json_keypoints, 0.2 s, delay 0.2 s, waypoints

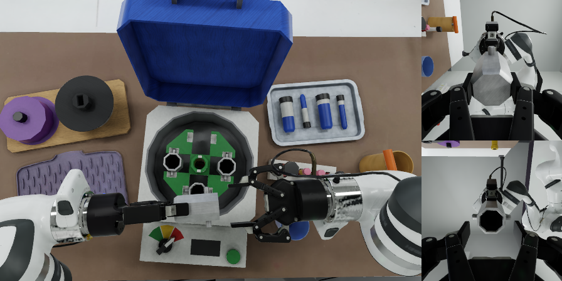R 404 -41 344, -7 100 0, -100 -7 0, 67. L 399 47 344, 7 -100 0, 0 0 100, 49. Camera 444 9 851, 16 -2 -99, 0 -100 2
{"right": {"points": [412.5, -160.7, 344.1, 447.8, -38.0, 344.1, 360.9, -44.0, 344.5]}, "left": {"points": [389.8, 166.9, 344.5, 398.7, 47.2, 378.7, 398.4, 47.3, 309.5]}}

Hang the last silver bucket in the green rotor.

{"right": {"points": [411.5, -151.9, 344.4, 446.6, -29.2, 344.4, 360.0, -35.1, 344.4]}, "left": {"points": [389.7, 168.0, 345.3, 398.5, 48.3, 359.2, 398.3, 48.4, 330.2]}}
